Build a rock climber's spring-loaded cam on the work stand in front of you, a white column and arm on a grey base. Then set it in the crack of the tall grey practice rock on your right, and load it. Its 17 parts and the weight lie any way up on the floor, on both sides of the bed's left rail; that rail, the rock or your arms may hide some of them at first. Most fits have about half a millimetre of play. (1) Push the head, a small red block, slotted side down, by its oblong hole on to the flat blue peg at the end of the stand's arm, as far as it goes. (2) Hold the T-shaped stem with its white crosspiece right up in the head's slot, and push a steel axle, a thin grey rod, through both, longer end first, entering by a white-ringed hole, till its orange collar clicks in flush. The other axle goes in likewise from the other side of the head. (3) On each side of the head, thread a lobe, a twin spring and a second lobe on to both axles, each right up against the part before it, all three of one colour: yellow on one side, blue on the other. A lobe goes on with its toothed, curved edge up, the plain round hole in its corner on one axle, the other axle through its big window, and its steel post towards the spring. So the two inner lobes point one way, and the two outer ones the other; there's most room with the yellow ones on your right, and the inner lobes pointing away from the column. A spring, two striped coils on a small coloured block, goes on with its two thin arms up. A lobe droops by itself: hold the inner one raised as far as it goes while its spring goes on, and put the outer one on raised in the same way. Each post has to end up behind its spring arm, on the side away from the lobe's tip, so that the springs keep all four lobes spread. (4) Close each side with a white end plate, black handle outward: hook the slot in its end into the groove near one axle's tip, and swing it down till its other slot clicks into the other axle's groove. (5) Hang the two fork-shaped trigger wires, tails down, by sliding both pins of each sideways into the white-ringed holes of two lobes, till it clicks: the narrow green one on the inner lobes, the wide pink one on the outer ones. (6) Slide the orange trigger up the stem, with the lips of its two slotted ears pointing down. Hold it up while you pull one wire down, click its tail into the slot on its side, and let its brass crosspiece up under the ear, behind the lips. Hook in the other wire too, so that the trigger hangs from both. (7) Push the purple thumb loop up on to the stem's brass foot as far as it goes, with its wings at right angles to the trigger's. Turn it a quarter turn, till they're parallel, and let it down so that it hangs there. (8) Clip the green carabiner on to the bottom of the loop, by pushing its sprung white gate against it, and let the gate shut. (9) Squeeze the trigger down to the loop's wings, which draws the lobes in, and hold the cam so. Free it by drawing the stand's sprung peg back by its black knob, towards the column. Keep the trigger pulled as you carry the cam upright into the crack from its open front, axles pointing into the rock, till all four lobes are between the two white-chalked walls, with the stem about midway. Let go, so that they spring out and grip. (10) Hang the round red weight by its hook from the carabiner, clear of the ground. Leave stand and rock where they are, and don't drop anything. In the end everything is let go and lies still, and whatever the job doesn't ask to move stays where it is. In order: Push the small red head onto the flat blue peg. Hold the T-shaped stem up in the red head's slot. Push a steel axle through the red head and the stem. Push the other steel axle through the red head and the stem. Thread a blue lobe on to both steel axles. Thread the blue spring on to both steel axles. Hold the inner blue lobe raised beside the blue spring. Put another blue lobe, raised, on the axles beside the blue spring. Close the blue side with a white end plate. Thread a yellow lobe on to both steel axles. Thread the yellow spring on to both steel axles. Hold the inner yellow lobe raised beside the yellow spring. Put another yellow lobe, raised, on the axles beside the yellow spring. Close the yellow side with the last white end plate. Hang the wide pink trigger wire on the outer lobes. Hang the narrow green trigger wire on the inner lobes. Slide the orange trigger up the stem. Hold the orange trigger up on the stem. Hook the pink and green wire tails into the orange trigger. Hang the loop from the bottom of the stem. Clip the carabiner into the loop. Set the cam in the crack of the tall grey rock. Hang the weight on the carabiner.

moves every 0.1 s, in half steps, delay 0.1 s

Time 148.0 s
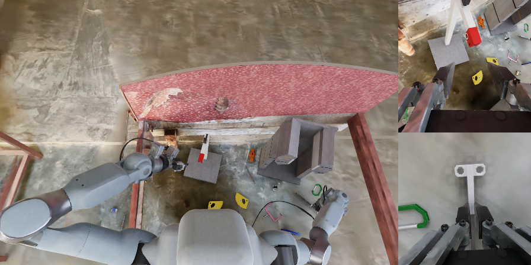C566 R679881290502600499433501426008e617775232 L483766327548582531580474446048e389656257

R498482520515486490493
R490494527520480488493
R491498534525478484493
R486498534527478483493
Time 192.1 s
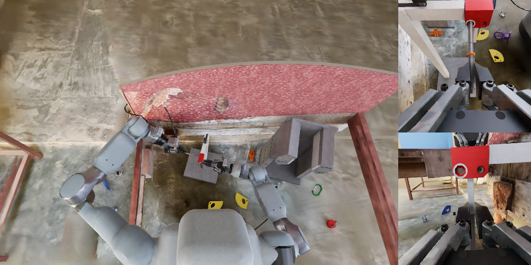C566 R505803340403498524524498597008e603785239 L483793348572568484476502403007e387728285

L516498495
L518498496
L518498496
L518498496e505488512
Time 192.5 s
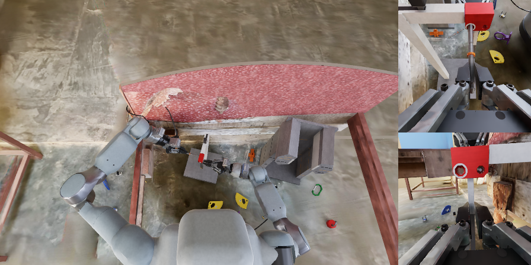C566 R505803340403498524524498597008e603785239 L485793348572568484477502403007e387728285

L521498495e505486512
L518498496
L516498495
L521498495
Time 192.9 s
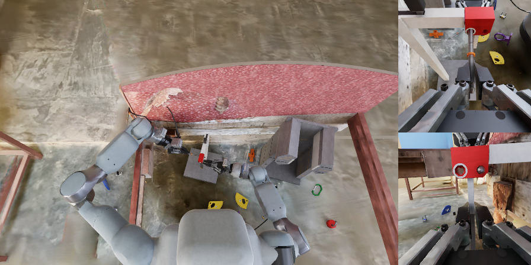C566 R505803340403498524524498597008e603785239 L487793347572568484477502403007e387726286

L521498495
L519498494
L519498494
L521498495
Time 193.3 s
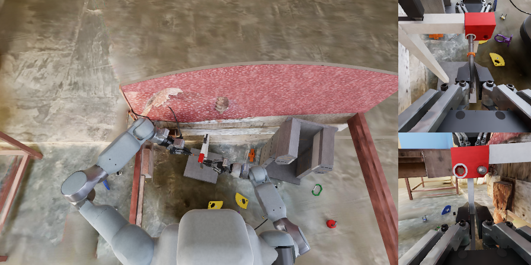C566 R505803340403498524524498597008e603785239 L490793347572568484477502403007e388727287

L521498495
L519498494e506492510
L521498495e506492510
L518498496
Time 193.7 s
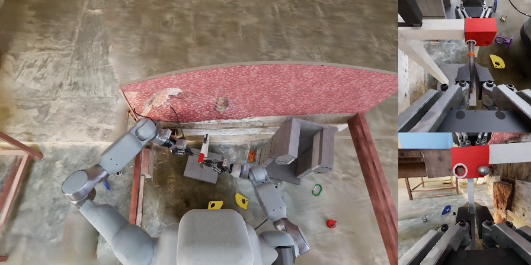C566 R505803340403498524524498597008e603785239 L493793346572568484477502403007e388726288

L518498496
L518496496
L518496496
L518498496
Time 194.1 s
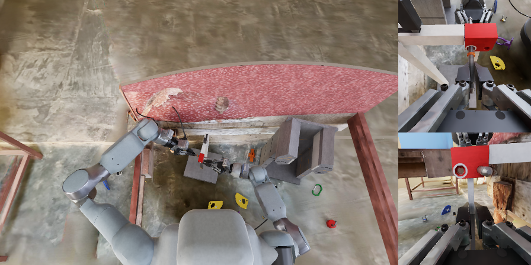C566 R505803340403498524524498597008e603785239 L495793345572568484477502403007e389726289

L518498496
L518496496
L518496496
L514496496
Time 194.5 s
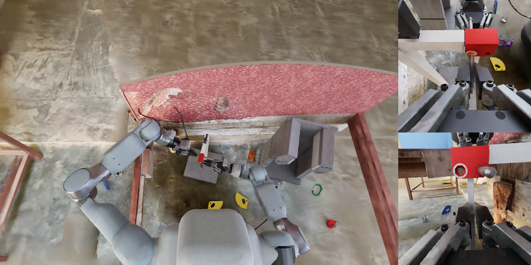C566 R505803340403498524524498597008e603785239 L497793345571568484477502403007e389726289

L510496499
L507498499
L507496499
L507496499
L507496499
L507496499
L507496499
L505496498498502499516
L504496497498502499516
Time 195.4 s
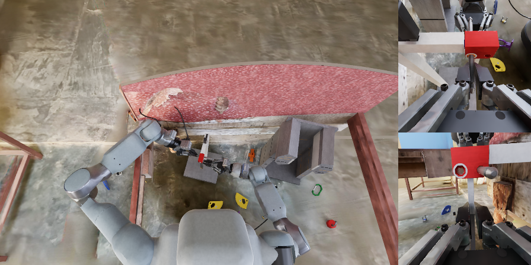C566 R505803340403498524524498597008e603785239 L498793344571568484476502403008e390726290

L503498499501500498514
L498500499500500500505
hold
hold
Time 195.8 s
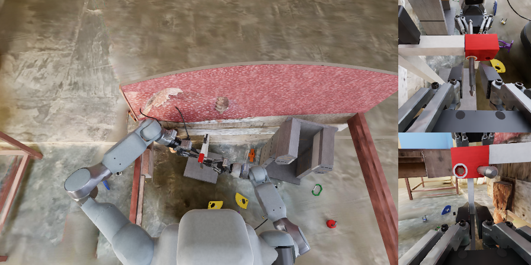C566 R505803340403498524524498597008e603785239 L499792344572568484476502403022e390726290

hold
hold
R500500500500500500516
R500500500500500500516
R500500500500500500514
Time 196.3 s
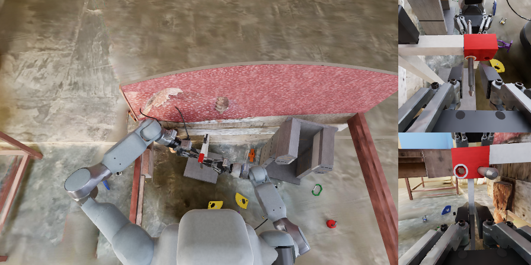C566 R505802340403498523523498597014e603785239 L499793344572568483476502403022e390726290

R500502500500500500505
hold
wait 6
R515500497498500499505 L489490503
R531500494498500499505 L478480506
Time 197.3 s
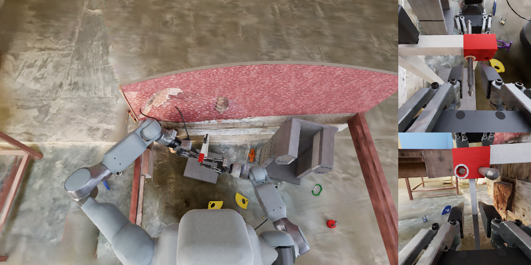C566 R505802340403498523523498597024e603784238 L498792344572568483476501403022e390726290

R542500493 L471472512
R542500493 L470472513503498499500
R543506492499502497500 L466470511
R548512492499504497500 L462468507
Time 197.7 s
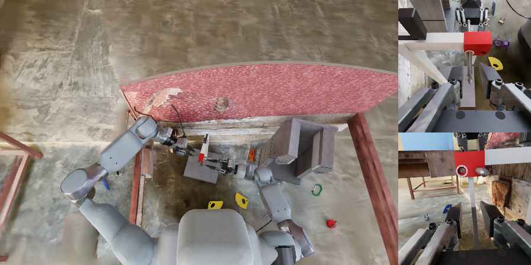C566 R512802339403498523523499597028e606783237 L494788345571568483476501403022e388724289

R553526490495510493500 L451462505502494496500
R559542491491516491500 L443460503500492496500
R547538489491512491500 L452468501500494496500
R544540490491512491500 L457468499501494494500
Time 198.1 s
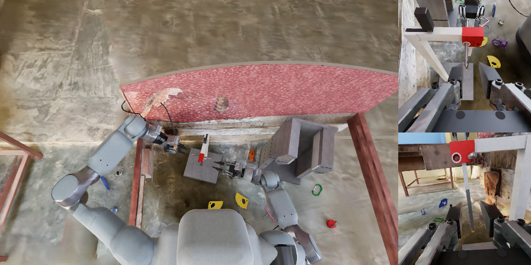C566 R523808337405504530530502595028e611779230 L483781346573567486480502402022e383721282

R550542495491516488500 L447464496501492494500
R558554490489518487500 L437460495500492496500
R539534492493512492500 L461472497500496496500
R538536493493512492500 L486488501
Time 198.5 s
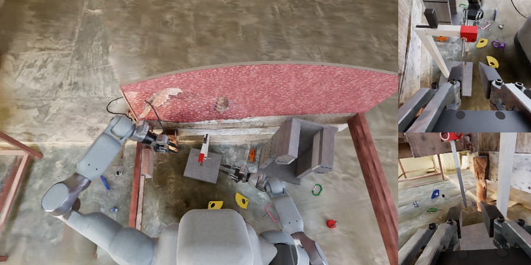C566 R532817335409512540540505591028e615776223 L473774345576564489484502401022e379719275

R546542495491516488500
R558554490488518484500 Le498486499
R537534491494510490500 Le498484499
R538534493493510492500
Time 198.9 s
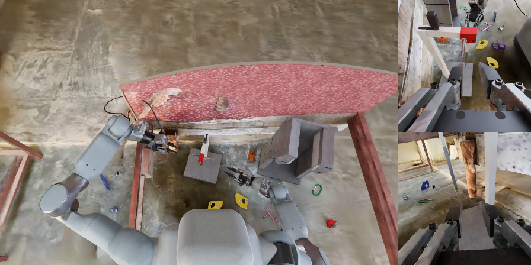C566 R540824335414521547550507587028e616773218 L473773345577563489484502401022e378718274

R549542495491516488500
R559554491489518487500
R537534491493510492500
R540536494491512491500
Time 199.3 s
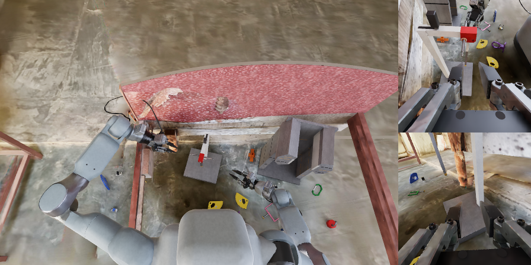C566 R549833333421530554559508581028e618770213 L472774345577563489484502401022e378716274

R550544495491516488500
R556552489489518487500 Le498486499
R539534492493512492500 Le498484499
R539536492493512492500
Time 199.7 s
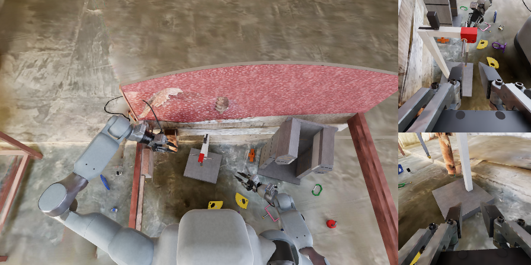C566 R557840332429538559567509574028e618769209 L473773345577563490485503401022e378716274

R550544495491514488500
R558554490489518487500
R540534494493512492500
R537536491491512491500
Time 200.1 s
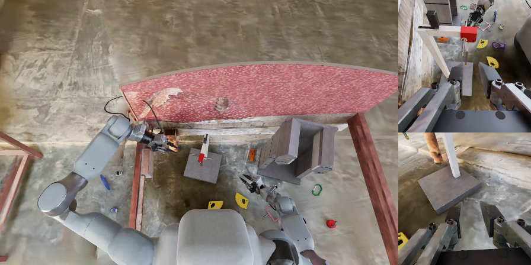C566 R566849330439547563575508566028e618767206 L472774345577563490484503401022e378714274

R549544495491516488500
R555552491489518487500
R538536493493512492500 Le500486500
R540534494493512492500 Le500484500
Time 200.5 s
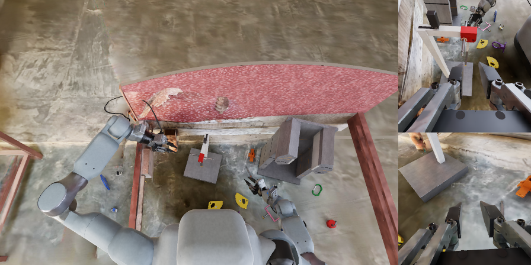C566 R575857329449556566582506558028e617767205 L472773345577563490484503401022e378714274

R549544493491516488500
R555550491489516487500
R536534492493510492500
R531528497495510493500
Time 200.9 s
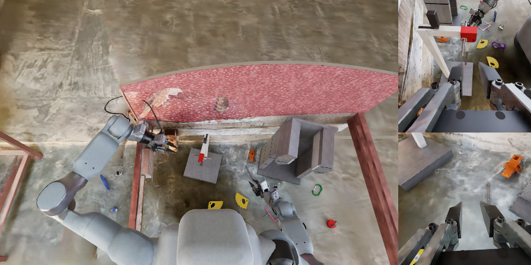C566 R583865327460563567587503549028e615768204 L472774345577563490484503401022e378713275

R530526498495510493500
R529524497494510494500
R526520498496508495500
R521516500497506496500
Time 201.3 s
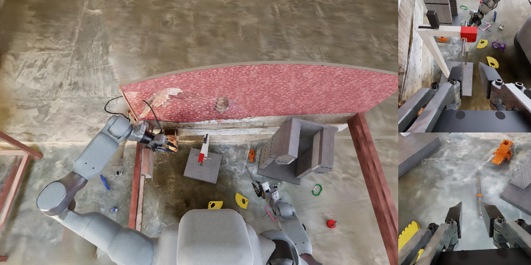C566 R589870327467567566590502543028e614769204 L472774345577563490484503401022e378712275

R518512501497504496500 Le500486500
R515510501497504496500 Le500484500
R513510500
R512510500499504497500
